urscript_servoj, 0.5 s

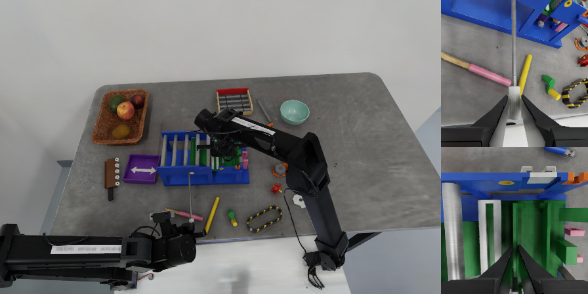R joints 42 123 108 -63 9 45, 362 -16 95, 25 -2 -97, -6 -100 1, 5. L joints -88 52 25 -34 -38 -83, 116 107 93, 63 -35 -69, -6 -91 41, 14. Camera -134 23 865, 57 -4 -82, -8 -100 -1
servoj([0.7332, 2.1444, 1.8786, -1.0943, 0.1561, 0.7857]) # right
rq_move(240) # right
servoj([-1.5408, 0.9154, 0.4411, -0.5884, -0.6581, -1.4449]) # left
rq_move(215) # left

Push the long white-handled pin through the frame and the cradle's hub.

rq_move(255) # right
servoj([-1.5815, 0.9072, 0.4652, -0.6394, -0.7179, -1.5100]) # left
rq_move(255) # left
